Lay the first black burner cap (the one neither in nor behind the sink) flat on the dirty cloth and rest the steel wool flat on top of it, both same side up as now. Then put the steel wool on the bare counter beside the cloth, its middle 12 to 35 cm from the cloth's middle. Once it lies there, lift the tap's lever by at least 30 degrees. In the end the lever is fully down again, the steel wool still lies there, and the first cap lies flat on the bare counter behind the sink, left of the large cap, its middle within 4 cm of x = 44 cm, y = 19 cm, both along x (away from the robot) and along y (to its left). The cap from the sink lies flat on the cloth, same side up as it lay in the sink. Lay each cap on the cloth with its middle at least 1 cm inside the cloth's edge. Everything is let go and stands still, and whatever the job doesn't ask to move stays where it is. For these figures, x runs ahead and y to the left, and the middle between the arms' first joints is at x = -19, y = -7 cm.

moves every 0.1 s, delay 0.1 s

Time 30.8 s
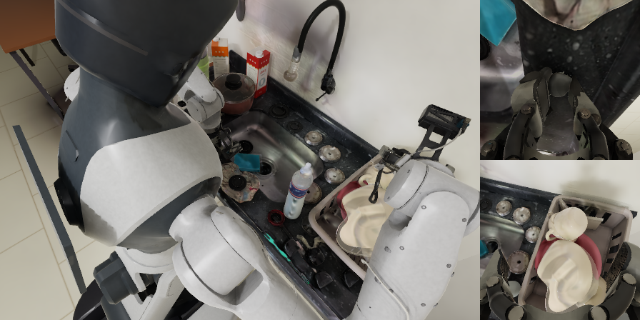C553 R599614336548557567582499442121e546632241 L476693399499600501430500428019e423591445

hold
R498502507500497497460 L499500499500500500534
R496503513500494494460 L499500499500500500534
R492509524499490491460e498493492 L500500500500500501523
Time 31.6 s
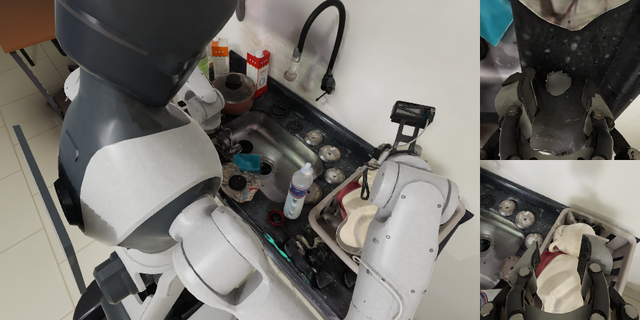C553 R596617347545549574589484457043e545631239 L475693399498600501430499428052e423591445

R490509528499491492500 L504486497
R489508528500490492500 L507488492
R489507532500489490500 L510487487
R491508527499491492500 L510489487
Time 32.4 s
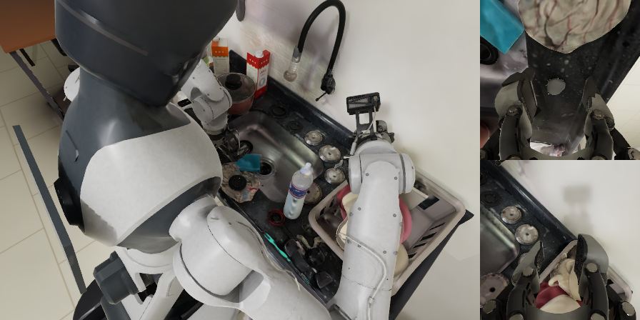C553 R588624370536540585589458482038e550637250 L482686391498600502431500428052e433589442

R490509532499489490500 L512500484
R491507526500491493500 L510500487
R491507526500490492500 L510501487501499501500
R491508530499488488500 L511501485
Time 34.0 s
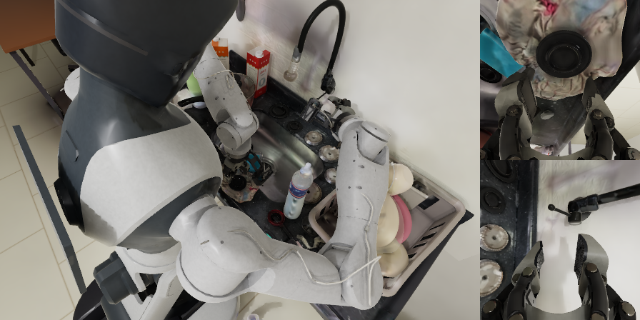C553 R576640412493532595535412532038e557638280 L498687370493600506436500423052e461591428

R499507514498487486500 L505500493e508493491
R500503509499493492500 L504500497
R499502508500493492500 L503500497
R498505508500490490500 L503500497
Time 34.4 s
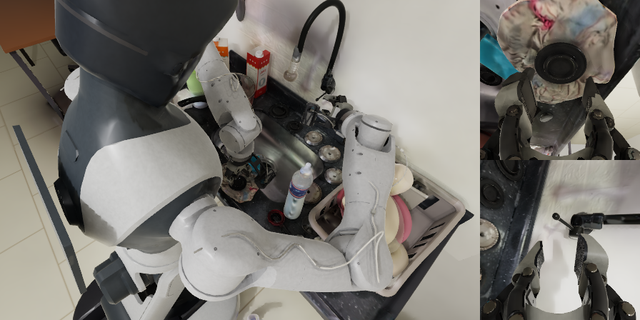C553 R575642417484535592515408537038e560631285 L500687368493600505436500423052e464589425

R499504508499492492500 L502500497
R499502507499493492500 L501500498
R498501506500492492500 L501500498
R499502506499492492500 Le502493496
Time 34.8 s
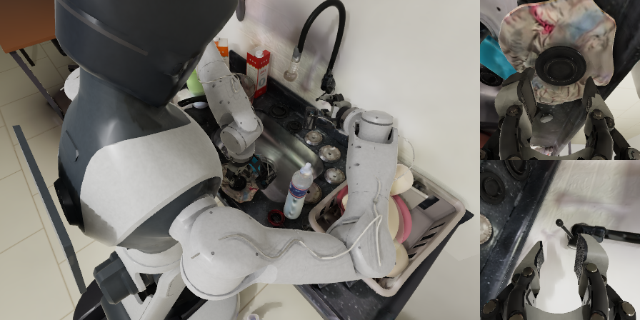C553 R574644419477538590499408538038e561627290 L500687367493600506436500423052e465589425

R500502505499495494500 Le502492496
R499501505500497496500
R499502505500497497500
R499502503
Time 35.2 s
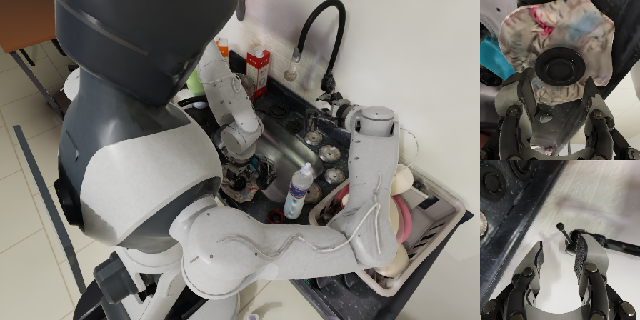C553 R574645421474540588489408538038e561625293 L501687367493600505436500423052e465588424

hold
hold
hold
hold
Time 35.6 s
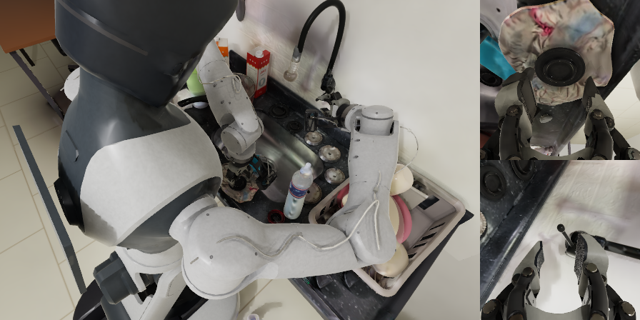C553 R574645422473540587488409538038e561624294 L501687367493600505436500423052e465588424

hold
R497502507
R495504514
R492506517
R492506517
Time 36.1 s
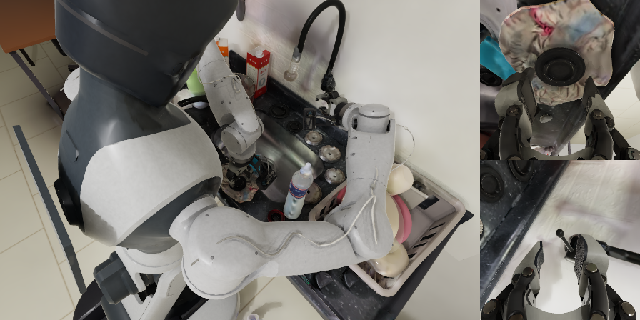C553 R572647426473540587487409538038e560624298 L501687367493600505436500423052e465588423

R493502516
R494498515
R497488509
R499482503
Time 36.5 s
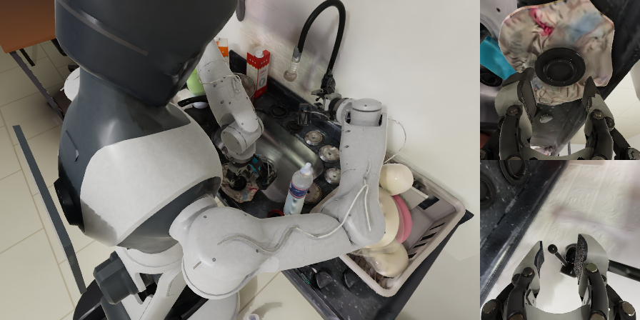C553 R570647431473541587487409538038e559624302 L501687367493600505436500423052e465588423

R501477501
R501473501
R501475501
R500480501
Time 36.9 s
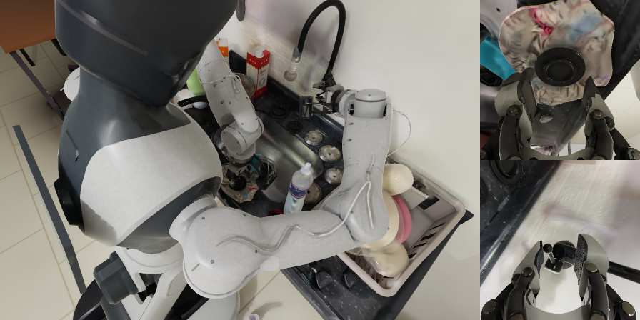C553 R570639431473541587487409539038e559621303 L501687367493600505436500423052e465588423

R500488500
R499494500
R499497500
R499498500
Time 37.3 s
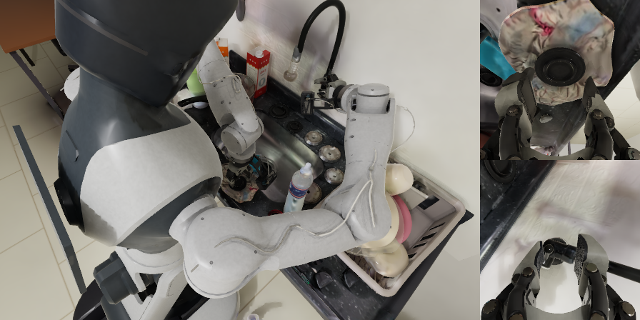C553 R570636431473541587487409539038e560620303 L501687367493600505436500423052e465588423

R500498500
R500498500
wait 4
R499509500
R499518500
R499526499
R500528498
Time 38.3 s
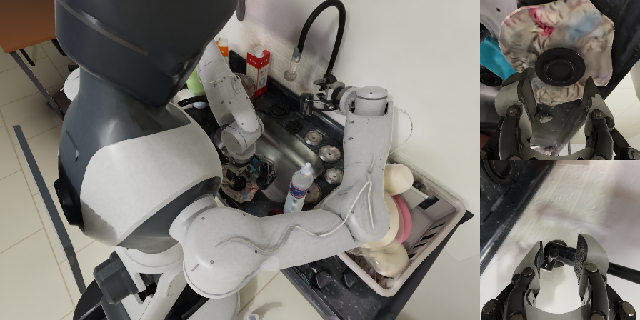C553 R569638432473539588487408537038e559621303 L501687367493600505436500423052e465588423

R501520498
R501518498
R501518498
R501519498499500500500
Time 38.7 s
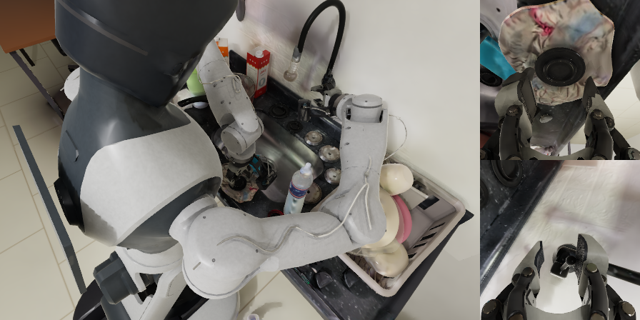C553 R569644432472539588487408537038e559624303 L501687367493600505436500423052e465588423

R501516498
R501514498
R500513499
R501512499
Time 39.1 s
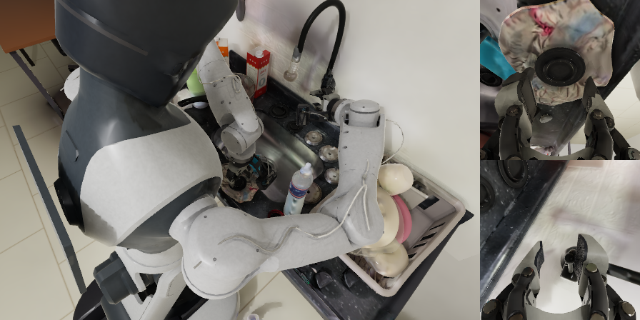C553 R569648431472539588487408537038e558625302 L501687367493600505436500423052e465588423

R501513499
R500513499
R500512498
R500509499
